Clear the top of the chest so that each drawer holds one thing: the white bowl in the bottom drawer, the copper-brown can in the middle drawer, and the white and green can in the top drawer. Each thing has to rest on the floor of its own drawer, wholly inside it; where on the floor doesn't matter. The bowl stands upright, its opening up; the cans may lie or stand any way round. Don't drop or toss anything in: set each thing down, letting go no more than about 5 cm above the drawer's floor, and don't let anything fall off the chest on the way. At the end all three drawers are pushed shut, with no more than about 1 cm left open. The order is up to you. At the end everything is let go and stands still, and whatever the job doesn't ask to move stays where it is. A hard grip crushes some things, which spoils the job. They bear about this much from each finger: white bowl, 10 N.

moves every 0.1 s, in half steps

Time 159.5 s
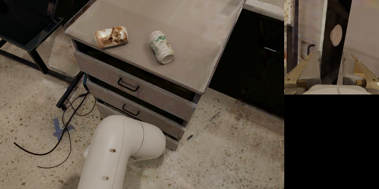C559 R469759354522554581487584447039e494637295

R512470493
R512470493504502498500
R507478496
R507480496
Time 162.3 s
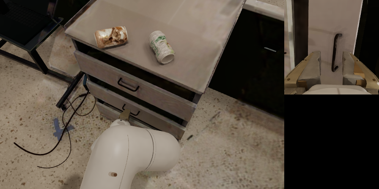C559 R484735359526546585486589456039e499619282

R505502509
R505502509
R503502510
R503502510
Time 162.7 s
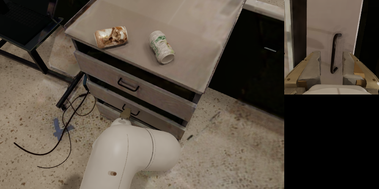C559 R485736361526546585486589457039e499620282

R502502508
R504504507
R505504509
R505502509
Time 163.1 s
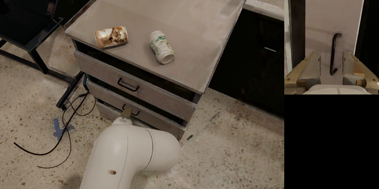C559 R486736362526546585486589456039e499620282

R503502510
R503502510
R500502504
hold
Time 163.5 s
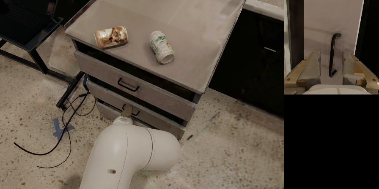C559 R486736363526546585486589456039e499620283

hold
hold
hold
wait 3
R500500500499500498460
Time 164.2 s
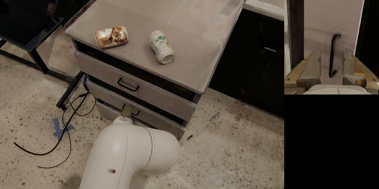C559 R486737363526546585486589456032e499620283

R500500500499500498460
R500500500500500500475
R502500499500500500495
hold
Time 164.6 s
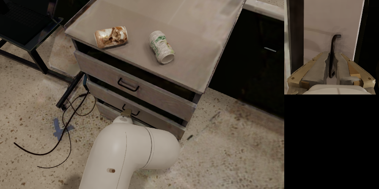C559 R486736364526546585487589456004e499620283

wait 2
R499500494
R495500487
R490500478
R489500474
R488500473
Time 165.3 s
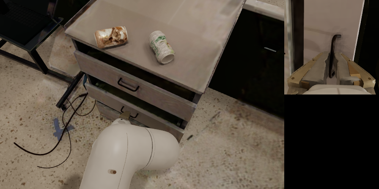C559 R484737360526546585487589456004e499620283

R488500473
R488500473
R488500473
R487500471
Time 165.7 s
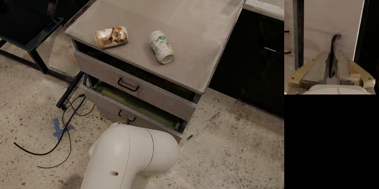C559 R481737354526546585487589456004e499621282

R490500478
R490500478
R490500476
R488500473
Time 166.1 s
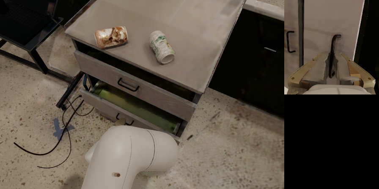C559 R478737350526546585487589456004e500621282

R488500473
R488500473
R488500473
R488500473
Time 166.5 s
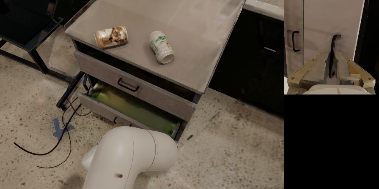C559 R475737345526546585487589456004e500622282

R490500478
R491500480
R490500476
R488500473
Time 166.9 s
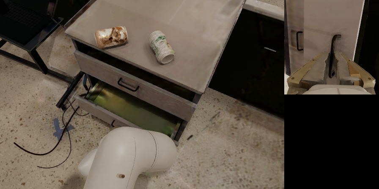C559 R473737340526546585487589456004e500624282

R488500473e513518491
R488500473e517520489
R488500473
R488500473
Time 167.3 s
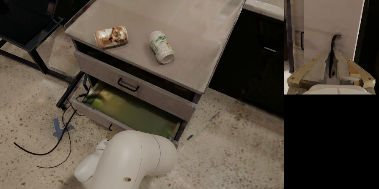C559 R470737335526546585487589456004e502627281

R490500478
R492500481e516520487
R492500481e518522483
R492500481
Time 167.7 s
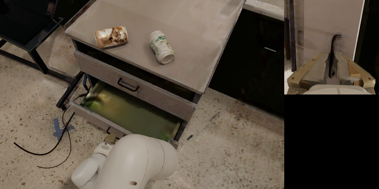C559 R468737331526546585487589456004e504630279

R493500483
R494500485
R494500485e519522481
R495500487e524526476
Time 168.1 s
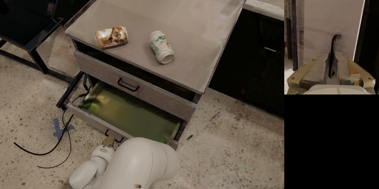C559 R466737328526546585487589456004e506632278

R496500488
R497500490
R497500490
R497500490e522524477
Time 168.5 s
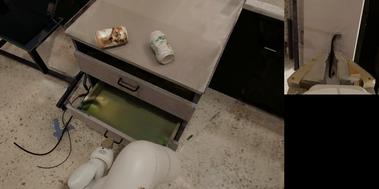C559 R465737327526546585487589456004e508634276

R497500490e525528471
R497500490
R498500492
R497500490e516522480
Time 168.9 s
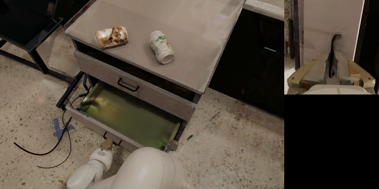C559 R464737325526546585487589456004e511638272

R497500490e522528473
R497500490
R498500492
R499500494e516522478
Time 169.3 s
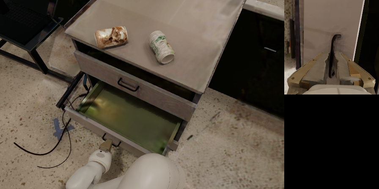C559 R464737323526546585487589456004e513641269

Re516520478
hold
hold
hold
R501498497500502500540
